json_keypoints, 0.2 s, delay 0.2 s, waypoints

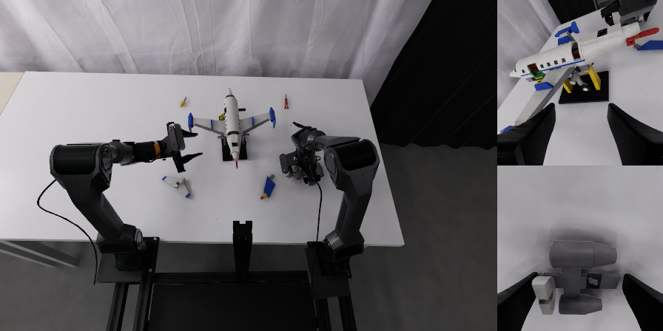R 308 -258 17, 4 -26 -97, 99 15 0, 97. L 334 139 126, 46 -78 -44, -86 -27 -43, 60. Camera -191 -29 918, 49 -1 -87, 2 -100 2
{"right": {"points": [303.6, -227.5, 132.4, 250.0, -267.1, 16.7, 366.0, -249.8, 16.5]}, "left": {"points": [278.7, 232.5, 178.0, 298.9, 128.6, 108.7, 368.2, 150.3, 142.8]}}

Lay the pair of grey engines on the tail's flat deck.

{"right": {"points": [303.9, -227.2, 131.8, 269.9, -263.5, 15.8, 347.0, -253.0, 16.0]}, "left": {"points": [278.8, 232.5, 177.3, 299.1, 128.8, 107.7, 368.4, 150.3, 142.1]}}
